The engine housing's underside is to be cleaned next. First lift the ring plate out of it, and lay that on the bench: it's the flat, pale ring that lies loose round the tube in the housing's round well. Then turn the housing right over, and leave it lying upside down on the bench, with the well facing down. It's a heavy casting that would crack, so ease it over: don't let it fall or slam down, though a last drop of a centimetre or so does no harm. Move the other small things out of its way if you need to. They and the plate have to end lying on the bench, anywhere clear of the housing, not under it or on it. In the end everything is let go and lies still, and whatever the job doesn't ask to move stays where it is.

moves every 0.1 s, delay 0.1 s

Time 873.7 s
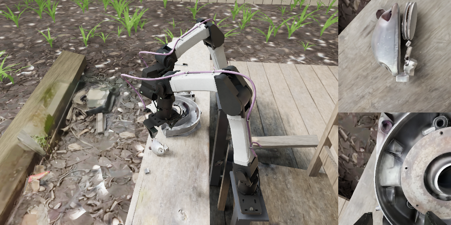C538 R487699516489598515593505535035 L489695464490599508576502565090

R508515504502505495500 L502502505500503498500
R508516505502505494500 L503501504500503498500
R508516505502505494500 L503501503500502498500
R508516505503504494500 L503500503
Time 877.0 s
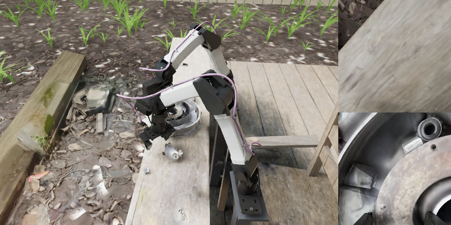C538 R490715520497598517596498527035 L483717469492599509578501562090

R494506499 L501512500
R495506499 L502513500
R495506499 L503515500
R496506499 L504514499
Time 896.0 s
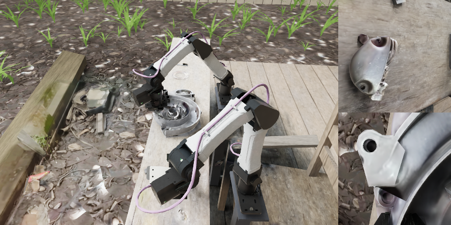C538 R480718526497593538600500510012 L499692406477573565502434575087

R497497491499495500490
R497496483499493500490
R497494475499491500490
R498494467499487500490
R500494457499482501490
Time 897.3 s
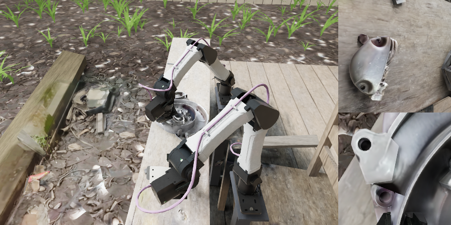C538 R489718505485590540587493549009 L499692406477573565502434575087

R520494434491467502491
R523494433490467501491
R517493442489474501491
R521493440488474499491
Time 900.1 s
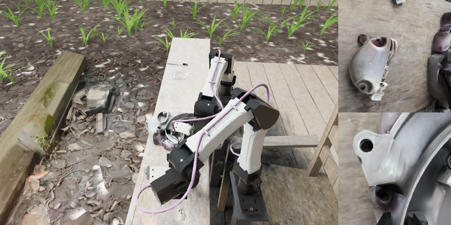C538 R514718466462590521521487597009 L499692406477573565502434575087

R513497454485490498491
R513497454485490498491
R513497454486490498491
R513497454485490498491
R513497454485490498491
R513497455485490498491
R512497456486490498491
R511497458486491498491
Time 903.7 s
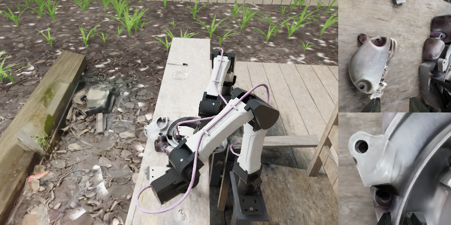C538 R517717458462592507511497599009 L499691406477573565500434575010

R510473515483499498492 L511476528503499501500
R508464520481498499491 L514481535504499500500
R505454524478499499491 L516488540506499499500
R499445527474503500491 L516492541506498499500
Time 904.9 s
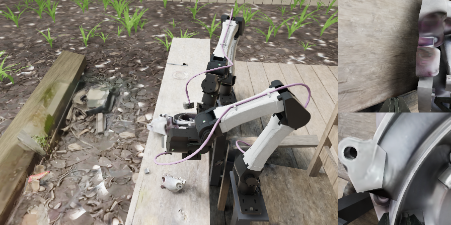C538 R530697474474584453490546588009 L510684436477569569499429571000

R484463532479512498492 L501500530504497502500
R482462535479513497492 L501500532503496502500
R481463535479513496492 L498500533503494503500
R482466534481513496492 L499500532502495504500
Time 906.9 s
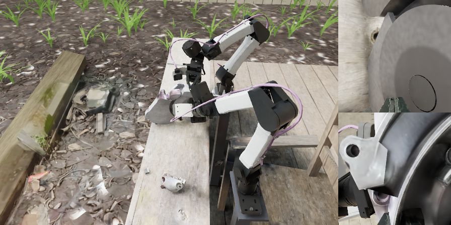C538 R520672510478531407509595529009 L519690495475563573493423564000

R494492525488506495492 L486472544506497506500
R494493526488505495492 L487477540505497505500
R493492525492504497509 L487482533505497504500
R494490524497503499500 L490485528504497504500
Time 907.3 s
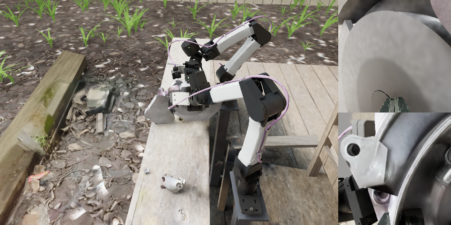C538 R518671516477521405513597519009 L516685508473561574494422562000

R493489521501503501514 L491484525505498504500
R492487521503503502511 L491481526506499505500
R492487522504503502517 L491479528506499505500
R492490523505503501510 L491478529507500505500
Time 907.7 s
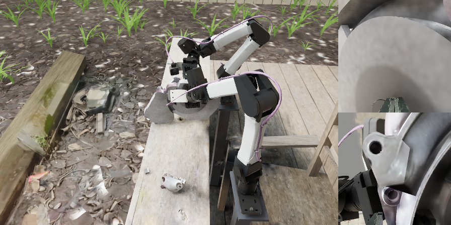C538 R516668521477520405510598518023 L513686512472563572492423564000

R493490525506503502518 L491478532507500505500
R495492527507502502512 L491478533507500505500
R498496529507502502518 L491478535507500505500
R501501530506501502512 L492479535507500505500
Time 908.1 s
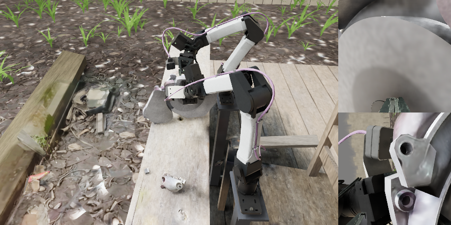C538 R511666527475525406505597524046 L511685518472563572492424564000

R505506531506501501513 L491480536507500505500
R508512531505501499506 L491483536506500504500
R513516532505501497509 L493485535505500504500
R517519531505500495506 L495487534505500503500
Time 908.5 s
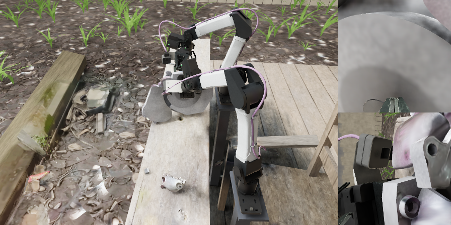C538 R506667537472528408494595531061 L508683527472561574493422562000

R523521530504500492510 L498488527504499503500
R529521528503500489507 L498490519503499503500
R532521526502499487509 L498491507502498503500
R534520524500499485506 L498490499502498503500
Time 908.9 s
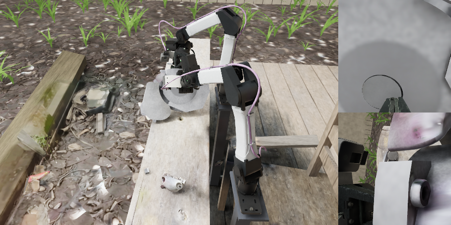C538 R503675548468532411485591539074 L508681534472560575494421561000

R533519521497499483509 L497489492502498503500
R533519520495499482506 L498486487502498503500
R532522517494498481509 L498484481503499503500
R531523516493498481506 L498478479504499504500
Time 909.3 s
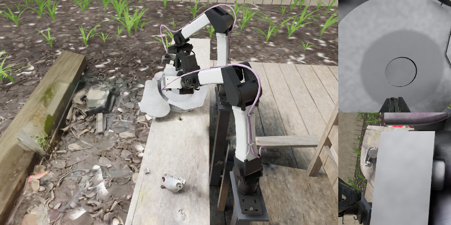C538 R504685559467536413483588543085 L509683533473561574494422562000

R529522514492498482500 L496475479504499504540
R527521512491499483500 L497476480504500504540
R525507505491500485500 L499481486504501504540
R523505504490500486500 L501484485503501504540
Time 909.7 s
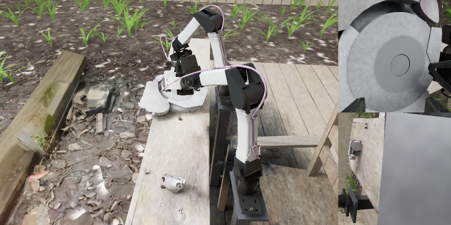C538 R506700566470539413486588545090 L507679526471560574493421561043

R521505504490501486500 L501484484503501504540
R520510504488502486500 L500482481503501504525
R520512504488502486500 L499480479503501504508
R520506501488503486500 L498480481503501504500
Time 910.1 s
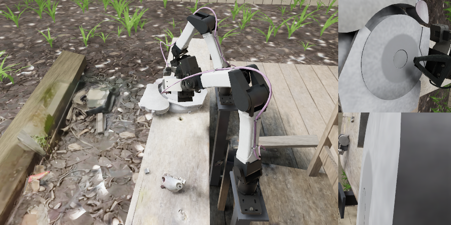C538 R507710570472541413485588546090 L508678521471561574492421561088

R519501500489503486500 L500483483503501504500
R519499498490502487500 L501486487503501504500
R519504499491501487500 L502488490502501504500
R520505499493500488500 L501488494502501504500
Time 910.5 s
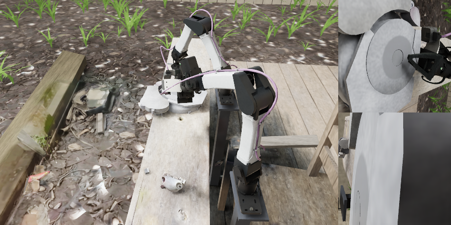C538 R506714571470536412488590541090 L507675516471560574492421561089

R521507500496498489500 L500489497503501504500
R522505508500498490500 L499489498503501504500
R523503516503498490500 L499489498503500504500
R523500527506498491500 L499488499503500504500
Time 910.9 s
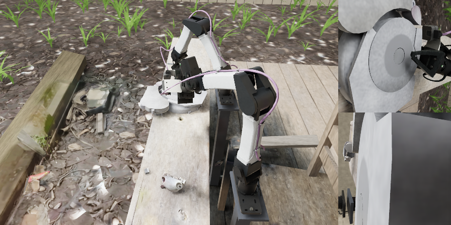C538 R506713571469534411490592539089 L508675515472561574493421561089

R524498538509498492500 L499489499503500504500
R525495543510498491500 L499491501503500503500
R528492538507497489500 L499495501502500502500
R532490526503497485500 L499497502
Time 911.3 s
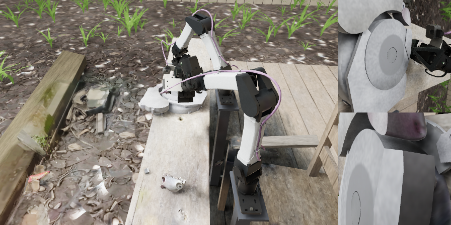C538 R504714584464544417484584551089 L508673515471559576495420560089

R535484510497497482500 L499499501
R537479498492497480500
R537475494489498479500
R537473492488499479500
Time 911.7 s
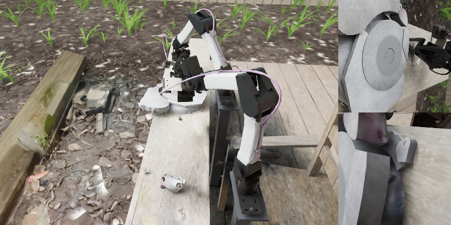C538 R503715594464552423480576561089 L508672515471558576495419559089

R536473491487500479500
R536473489487501479500
R536472489487501480500
R536471489487501480500
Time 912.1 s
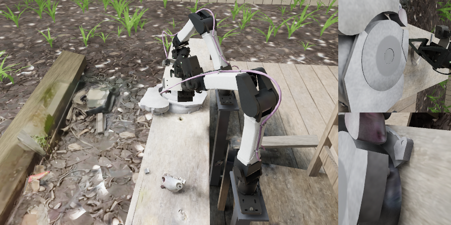C538 R503713597464554424480576562089 L508672515471557576496419559089

R535471489487501480500
R534473488487500481500
R534474485487500481500
R534476484487500481500
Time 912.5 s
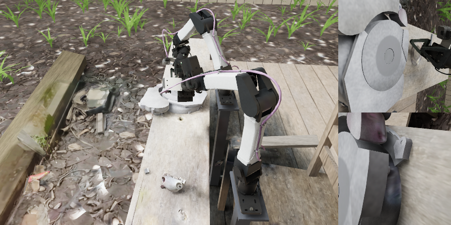C538 R503712598464554424481575563089 L508672515471557576496419559089

R535477483487501480500
R534477484487501481500
R534477484487501481500
R532478482486501481500
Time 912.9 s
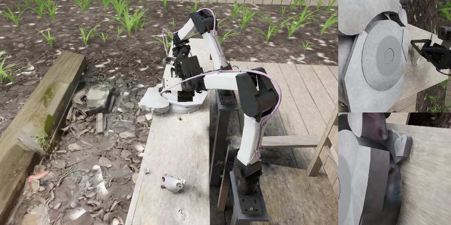C538 R505711599465555424482575563089 L508672515471557576496419559089

R527481480486500483500
R521485480486499485500
R515486483488499489500
R510487486489500492500
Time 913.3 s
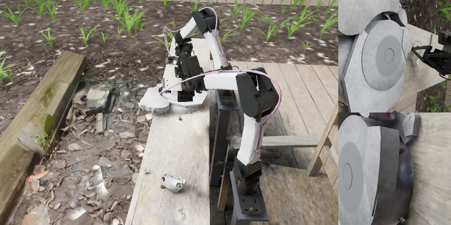C538 R510709597470556422489579561089 L508672515471557576496419559089

R507489489491500494500
R505491491493501496500
R503494494495501497500
R502496496497500499500
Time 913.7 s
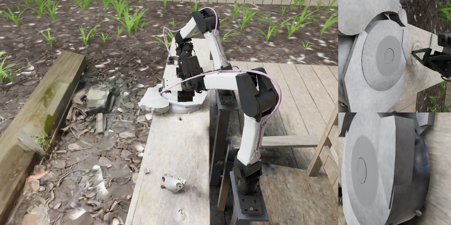C538 R512706594473552419494583555089 L508672515471557576496419559089

R500497499
hold
hold
R498501502
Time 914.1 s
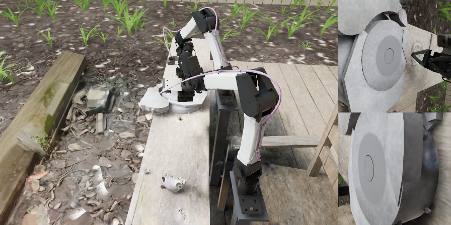C538 R512705594474551418495584553089 L508672515471557576496419559089

R498501502
R498501502
R498501501
R498501502
R498501502
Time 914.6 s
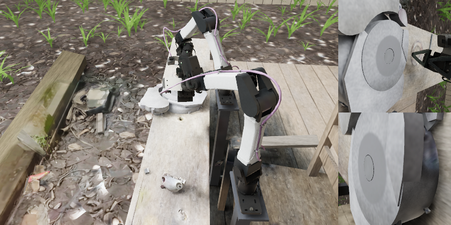C538 R512705594474551418495584554089 L508672515471557576496419559089

R498501501
R498501501
R498501501
R499501501
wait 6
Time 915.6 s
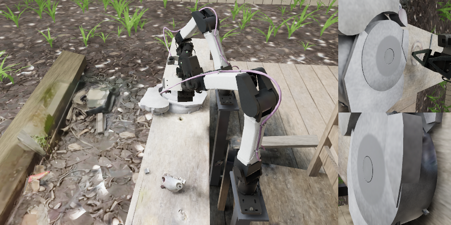C538 R512705594473551418494584554089 L508672515470557576496419559089

hold
hold
hold
hold
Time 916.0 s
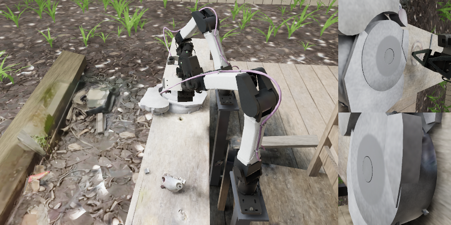C538 R512705594473551418494584554089 L508672515470557576496419559089

done
